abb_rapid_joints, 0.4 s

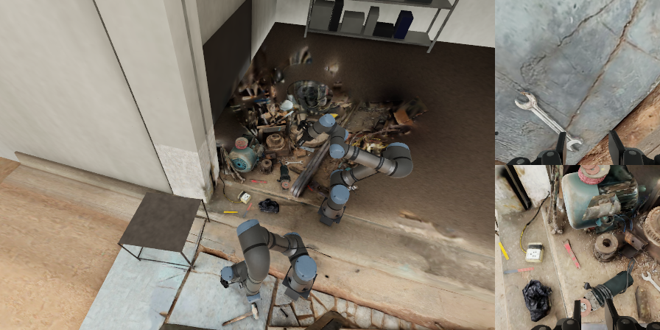R joints -72 -54 -111 -77 82 17, 377 -337 723, 48 1 -88, -2 -100 -2, 26. L joints -41 -130 -135 -24 85 -1, 326 417 119, -13 -30 -94, 78 -61 9, 43. Camera 35 817 1882, 34 -55 -76, -85 -53 0
T_ROB_R: MoveAbsJ [-72.3,-54.0,-111.2,-77.3,82.3,16.8], vmax, fine, tool0;
T_ROB_R: g_MoveTo 25.8;
T_ROB_L: MoveAbsJ [-40.6,-129.7,-135.3,-23.5,84.6,-1.0], vmax, fine, tool0;
T_ROB_L: g_MoveTo 43.2;

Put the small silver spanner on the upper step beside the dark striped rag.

T_ROB_R: g_MoveTo 26.0;
T_ROB_L: MoveAbsJ [-22.8,-129.0,-145.2,-19.1,82.9,-19.2], vmax, fine, tool0;
T_ROB_L: g_MoveTo 43.6;
